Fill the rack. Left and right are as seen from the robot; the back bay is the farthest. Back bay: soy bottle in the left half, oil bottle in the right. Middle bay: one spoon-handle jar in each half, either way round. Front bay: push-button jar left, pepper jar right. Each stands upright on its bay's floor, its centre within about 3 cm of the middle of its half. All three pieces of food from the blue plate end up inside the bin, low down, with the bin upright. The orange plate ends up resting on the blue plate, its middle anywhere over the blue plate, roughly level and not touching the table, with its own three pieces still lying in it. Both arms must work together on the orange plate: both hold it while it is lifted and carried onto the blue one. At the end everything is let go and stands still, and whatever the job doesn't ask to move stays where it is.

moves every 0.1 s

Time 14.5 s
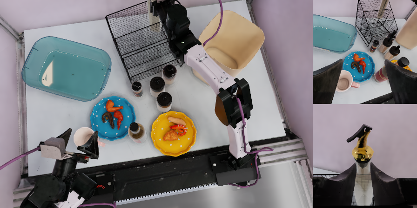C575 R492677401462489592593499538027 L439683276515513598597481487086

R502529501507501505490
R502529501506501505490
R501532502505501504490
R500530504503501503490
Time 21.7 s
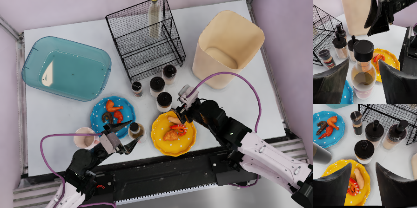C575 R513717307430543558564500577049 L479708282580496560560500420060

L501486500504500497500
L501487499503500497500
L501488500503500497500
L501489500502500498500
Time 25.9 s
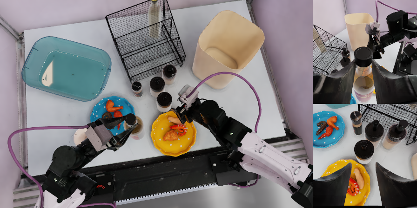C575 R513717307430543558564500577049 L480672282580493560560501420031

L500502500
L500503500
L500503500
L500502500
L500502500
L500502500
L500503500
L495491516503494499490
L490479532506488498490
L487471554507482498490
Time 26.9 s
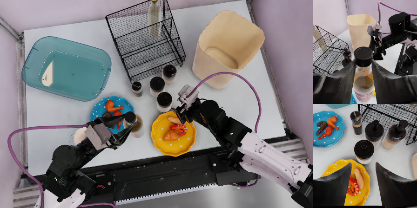C575 R513717307430543558564500577049 L479670285577492563563501423031

L484465571507477498490
L481465584506474498490
L479465588505473499490
L478467588504473500490
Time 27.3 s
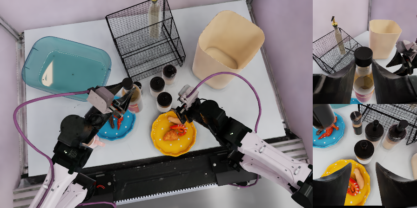C575 R513717307430543558564500577049 L477666307563493577577500437031

L477464585505473501490
L477468582504474502490
L476476581501474503490
L476479578500475503490
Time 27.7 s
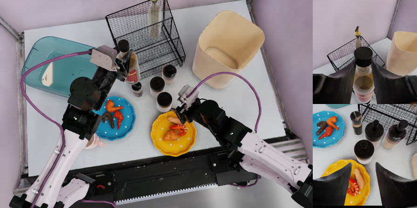C575 R513717307430543558564500577049 L473658337540494591591501459031

L476482574500476503490
L477486567499478503490
L478488562499479503490
L479491556498481503490
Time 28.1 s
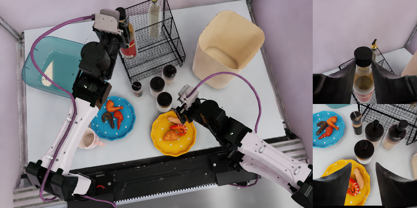C575 R513717307430543558564500577049 L471653359522493597598501478030

L480493552498482503490
L480497547498484504490
L480500545497485504490
L481503540497486504490
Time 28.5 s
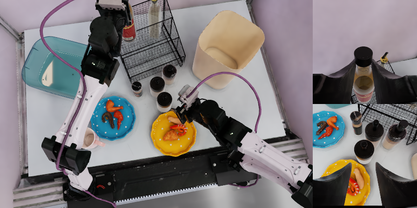C575 R513717307430543558564500577049 L469650375508493599600501492030

L481505537496488504490
L483506530496490504490
L484506526496491504490
L488502519499494503490
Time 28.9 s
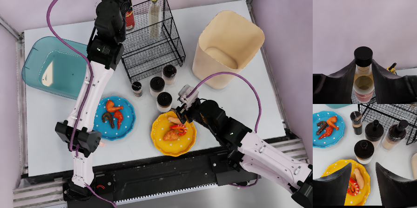C575 R513717307430543558564500577049 L467650386499492600600501501030

L492498514501497503490
L493499507500498503490
L492497503500499503490
L491498500499499503490
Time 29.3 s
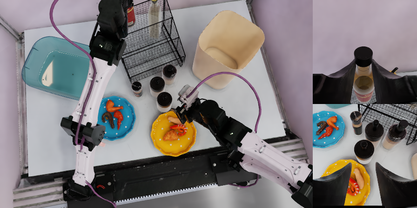C575 R513717307430543558564500577049 L468651388497491600600500503030

L491498499499499503490
L491498499499499503490
L491498499499499503490
L492498499
L494497499
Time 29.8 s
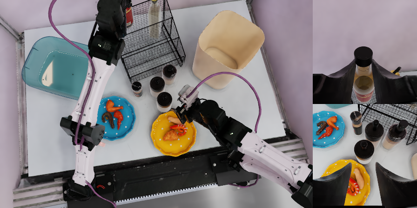C575 R513717307430543558564500577049 L466652389496493600600502504030

L497495498
L501494498
L502493497
L502494498
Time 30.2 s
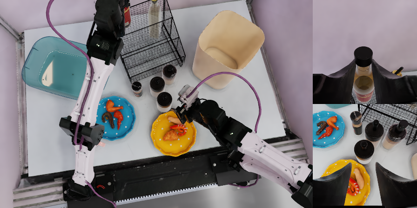C575 R513717307430543558564500577049 L465651389496493600600503505030

L502497499
L502498499
L502498499
L502498499
L502498499
L502498499
L501498499
L501498499
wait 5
L501500499502500499490
L503502499504500498490
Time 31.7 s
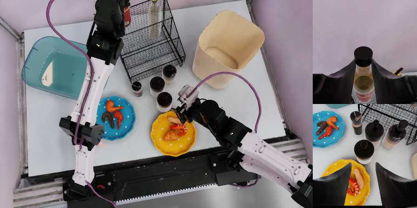C575 R513717307430543558564500577049 L465651389496492600600503505030

L503508499503500498490
L501509498503500499490
L501506496504500498490
L500504495505500498490
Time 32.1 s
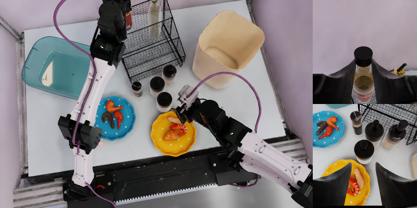C575 R513717307430543558564500577049 L465659390496493600600503504030

L500507494506500498490
L500511495507500498490
L500524496506500498490
L501534497505500498490
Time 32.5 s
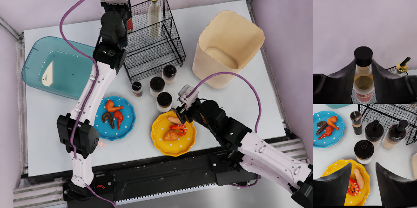C575 R513717307430543558564500577049 L465665389496491599600502505030

L501545499504500499490
L502550500503500499490
L502548499502500499490
L502546500
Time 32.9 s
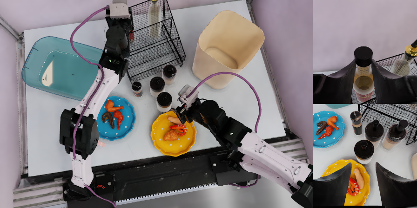C575 R513717307430543558564500577049 L464684388496492600600502505030

L502540501502500500490
L503540502500500500490
L503534504
L504531505496500502490
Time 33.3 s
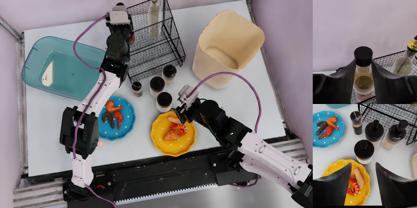C575 R513717307430543558564500577049 L464687387495488599600501505030

L504532505495500502490
L504531505494500502490
L504531505494500502490
L504531505494500502490
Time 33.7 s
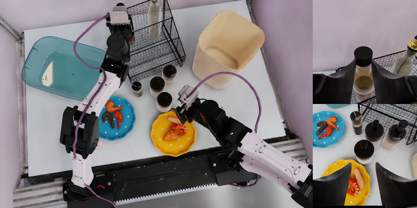C575 R513717307430543558564500577049 L464688388496488599600501505030

L503529504494500502490
L502523503495500502490
L500512500497500501490
L499503499
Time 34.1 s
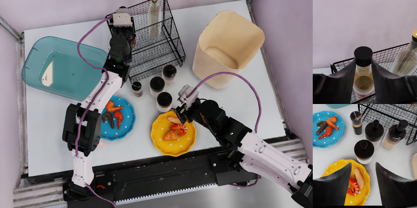C575 R513717307430543558564500577049 L465694389496491600600502504030

L499503499
L499503499
L499503499
L499503499
L499503499
L499503499
L499503499
L499503499
L499503499
R500500501 L499503499498500501525
L500503499498500501525
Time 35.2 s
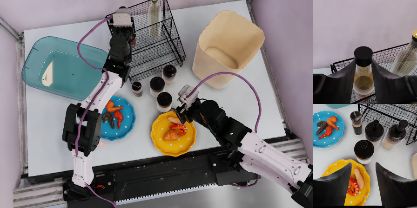C575 R513717307430543558564500577049 L465694389496491600600502504041

L500503499499500501523
hold
L501502486496499500500
L502502473493498499500
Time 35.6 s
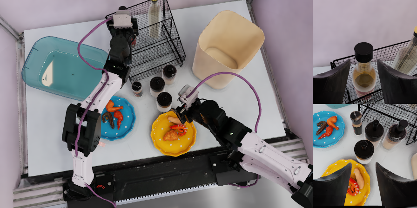C575 R513717307430543558564500577049 L465697387496494600600503504054

L496498455487497498500
L491488445484496495500
L476482442481495494500
L463484444480494493500
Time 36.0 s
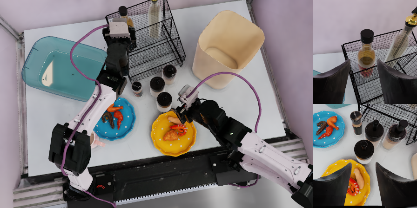C575 R513717307430543558564500577049 L463690370496507600600501504054

L456490447479495494500
L451499451477494495500
L447502453477494496500
L449501453477495496500
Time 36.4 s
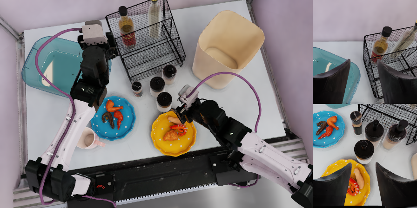C575 R513717307430543558564500577049 L450680356490519598599498510054

L449499452478496496500
L448495451479495496500
L446490450480496497500
L445489448480496498500
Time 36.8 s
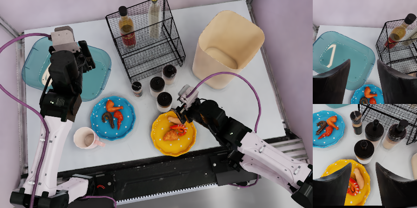C575 R513717307430543558564500577049 L430675339484537591598498518054

L444490446480496498500
L444491445479496498500
L446494449479497498500
L447496454480497498500
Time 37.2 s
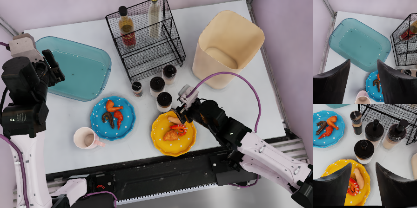C575 R513717307430543558564500577049 L409668322477550584596499528054

L455497463483497498500
L462499473486498498500
L474502489491498499500
L481503500495498499500
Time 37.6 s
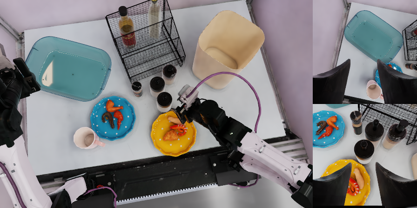C575 R513717307430543558564500577049 L397663312472556578594500534054

L490504506497499499500
L493502509
L494501510
L494502510
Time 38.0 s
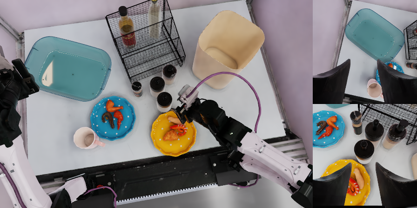C575 R513717307430543558564500577049 L396664312472557577594501534054

L494502510
L495503509
L497502505
L499499502
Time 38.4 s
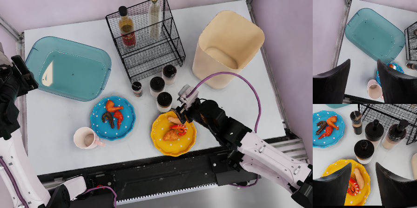C575 R513717307430543558564500577049 L395665314472559576594500534054

L500497499
L500497499
hold
hold
R489497510502500503500
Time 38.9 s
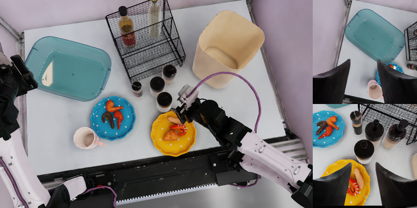C575 R513717307430543558564500577049 L395665314472558576594501534054

R478494519504499506500
R469500526505499506500
R465500529505499507500
R471499526505500506500
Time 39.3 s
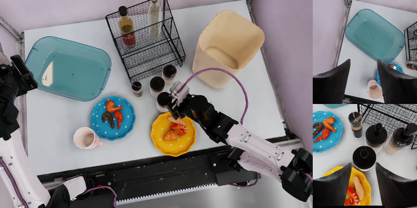C575 R506724313430544557564501577049 L395665314472558576594501534054

R476496521504500505500
R485496513503500503500
R492499508501500501500
R496497504
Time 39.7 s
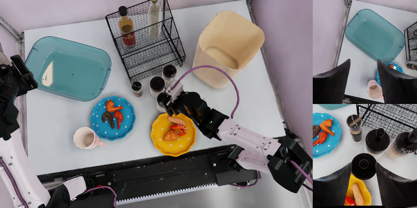C575 R502727316430543557564501577049 L395665314472558576594501534054

R497495503
R497493503
R497493503
R497493503
R497493503
R498493503
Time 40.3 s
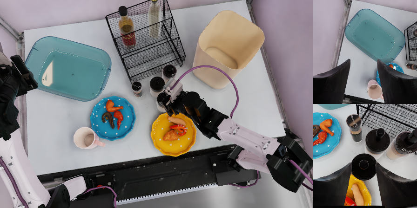C575 R502727316430544557564501577049 L395665314472559576594501534054

R498494502
R499497501
hold
hold
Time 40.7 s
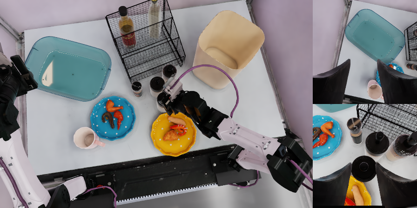C575 R501726316430543557564501577049 L395664314472558576594501534054

hold
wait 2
R501500500500500500460
R501500500500500500460
R501500500500500500463
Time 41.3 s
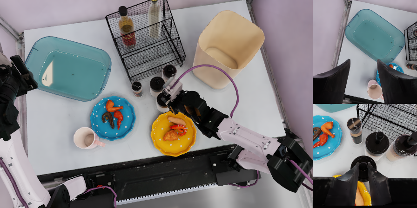C575 R501726316430543557563501577017 L395664314472558576594501534054

R501500500500500500484
R501500500500500500484
R501500500500500500484
R499478501501500502490
R498456502503500503490
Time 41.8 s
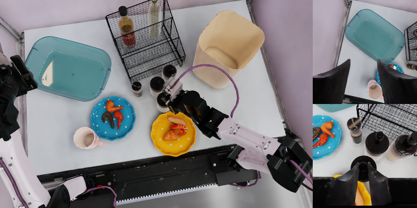C575 R501726316430544557563501577017 L395664314472558576594501534054

R501438499501500501490
R504423496501500501490
R505418495501500500490
R507427493498500498490
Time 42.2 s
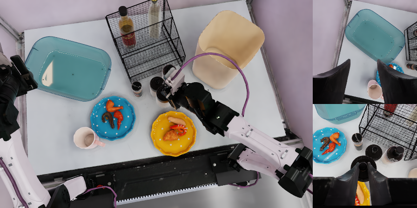C575 R501704317430542557563501577017 L395664314472558576594501534054

R507445494497500496490
R506458494496500495490
R503471497498500497490
R499479501500500500490
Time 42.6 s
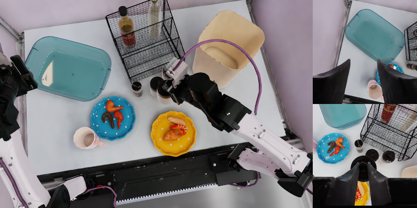C575 R502689316430544557563501577017 L395664314472558576594501534054

R499487501
R498489501
R498488502502500503490
R497486502503500503490
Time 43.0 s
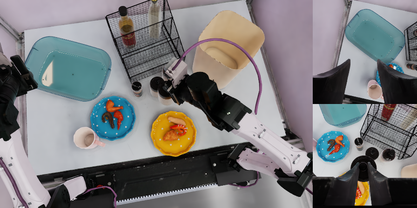C575 R502690316431547556564501577017 L395664314472558576594501534054

R496485503503500504490
R496485503503500504490
R496486502503500503490
R497489502503500503490
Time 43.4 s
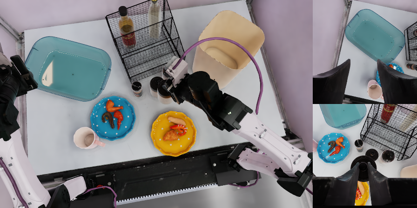C575 R502688316431545556564501577017 L395664314472558576594501534054

R498493501502500502490
R498497501
R498497501
R498497501
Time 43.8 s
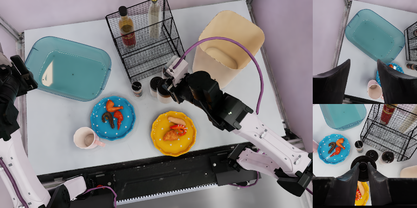C575 R502687316430544557564501577017 L395664314472558576594501534054

R499498501
hold
hold
hold
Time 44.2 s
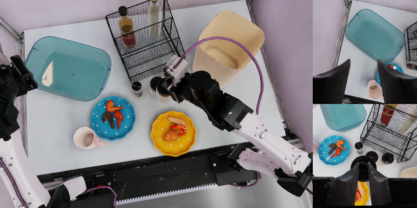C575 R501686317430543557564501577017 L395664314472558576594501534054

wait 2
R502496513500504500490
R503491526500507500490
R505488545500512500490
R507486557499516499490
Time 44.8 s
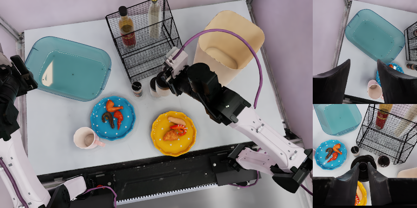C575 R501684325433542561568501573017 L395664314472558576594501534054

R508487567498518499490
R507488573498520498490
R508492572497520498490
R509496569496520498490
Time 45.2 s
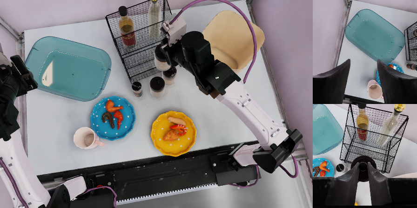C575 R500678349444540573579500561017 L395664314472558576594501534054

R510501563495518499490
R511503560495517499490
R511506557496517500490
R510508556497517500490
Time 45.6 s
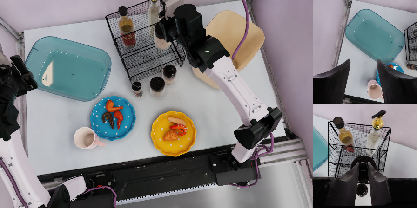C575 R500677370455540580587500549017 L395664314472558576594501534054

R508510550499515501490
R507511544501513502490
R506516524498508500490
R504516510497504499490
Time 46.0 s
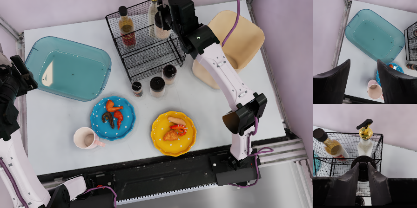C575 R500683382463541583591500541017 L395664314472558576594501534054

R502507502498503500490
R503499499
R503498499
R504498499499503501490
R504498499499503501490
R504498499499503501490
R504498499
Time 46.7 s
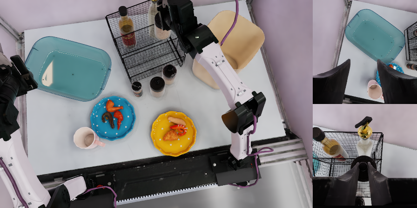C575 R501684383463542583592500540017 L395664314472558576594501534054

R503498499
R503498499
R502499498
R502500499
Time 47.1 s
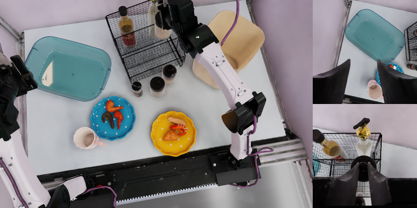C575 R501683383465542584592501539017 L395664314472558576594501534054

R501501498
hold
hold
hold
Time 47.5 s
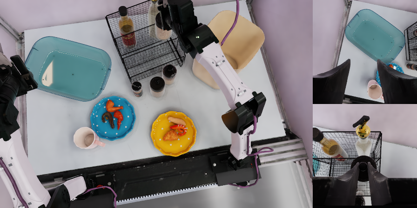C575 R501684382465543583592501538017 L395664314472558576594501534054

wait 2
R496504503502500498490
R492510507503500496490
R491513507503500496490
R490517508503500497490
R489520507503499499490
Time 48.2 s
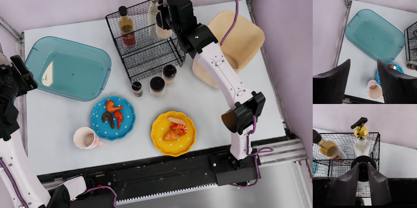C575 R501683383467541585593499537017 L395664314472558576594501534054

R490523505503498500490
R492534505
R493535504503498500490
R494538503504498501490
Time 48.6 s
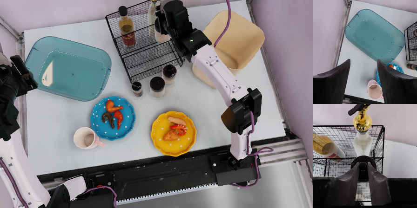C575 R500694384467543584593499537017 L395664314472558576594501534054

R494541503505498502490
R495541501505498502490
R496537500505498502490
R496526500505498502490
